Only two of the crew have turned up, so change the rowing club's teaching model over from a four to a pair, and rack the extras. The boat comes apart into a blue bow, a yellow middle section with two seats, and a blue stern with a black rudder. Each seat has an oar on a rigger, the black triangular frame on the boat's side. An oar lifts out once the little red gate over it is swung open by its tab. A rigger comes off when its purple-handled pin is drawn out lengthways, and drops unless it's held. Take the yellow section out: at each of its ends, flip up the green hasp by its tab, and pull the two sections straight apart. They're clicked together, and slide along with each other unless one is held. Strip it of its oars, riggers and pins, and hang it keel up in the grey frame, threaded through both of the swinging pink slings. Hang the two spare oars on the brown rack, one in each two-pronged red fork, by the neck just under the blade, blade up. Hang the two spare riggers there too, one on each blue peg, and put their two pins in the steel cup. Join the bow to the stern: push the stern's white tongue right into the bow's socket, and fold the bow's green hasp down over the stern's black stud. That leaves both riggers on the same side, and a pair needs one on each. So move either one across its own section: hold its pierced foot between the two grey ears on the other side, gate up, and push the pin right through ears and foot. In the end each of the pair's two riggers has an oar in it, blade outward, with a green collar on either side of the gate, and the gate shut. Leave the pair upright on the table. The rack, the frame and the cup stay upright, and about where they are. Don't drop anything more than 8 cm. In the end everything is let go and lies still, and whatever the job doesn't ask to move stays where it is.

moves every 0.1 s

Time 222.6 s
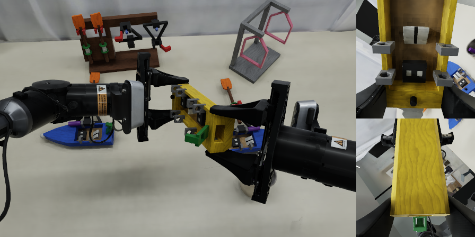C559 R512589300412526539495578438058 L504614330596522520495579438059

L500500499501500500513
L500500500500500500509
R500498500
R500497499
R500497499
R499497499 L487498499
R499497499 L476496497
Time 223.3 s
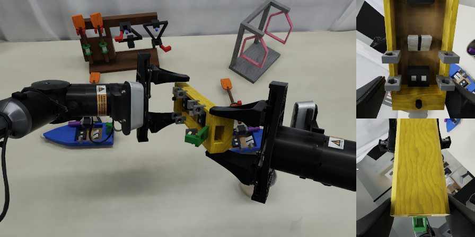C559 R512590300412527540496578437058 L503613330596521519494579440070

R501502508500500494490 L466497495498495501500
R504506517501500487490 L461499495497490501500
R505510523501500482490 L464504496495484501500
R506512524501500479490 L469511497493480501500
R506514522501499478490 L471514501492476501500
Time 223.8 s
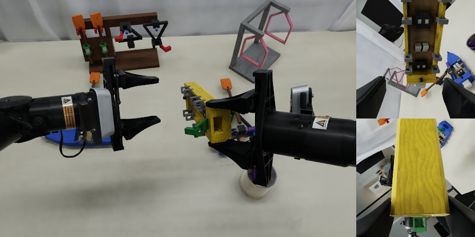C559 R513596307419544540509576435058 L491611327593521531503578437070

R506514521501498477490 L470516504491474501500
R505515521501498477490 L469516504491474500500
R505516520501498477490 L468516503491474500500
R505516520502498477490 L467516502491474500500
R505516520503498477490 L467517501490475500500
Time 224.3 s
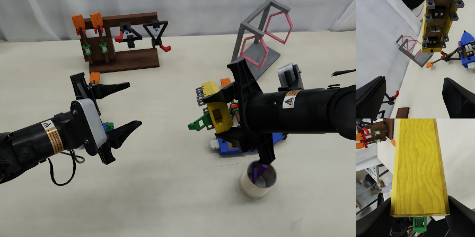C559 R516606317440571537537566435058 L479615327575525561529571436070

R505516520504498477490 L466518500490475500500
R506515520504498477490 L465518499489476500500
R506515520505499477490 L464518499488476499500
R506514520506499477490 L463519498487477499500
R506514520507499477490 L464519498486477498500
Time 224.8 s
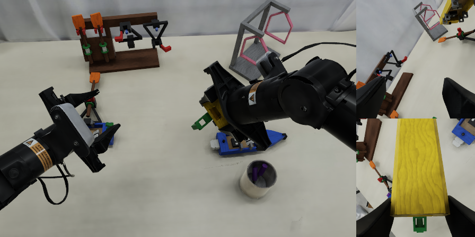C559 R518615324463585538557553437058 L467618326555531577549563440070

R506514520507499477490 L464519497485477497500
R506514520508499477490 L465519497485478496500
R506513520509500478490 L466519496484479495500
R506512519510500478490 L467518496484479495500
R507511519510500478490 L468518495483479495500
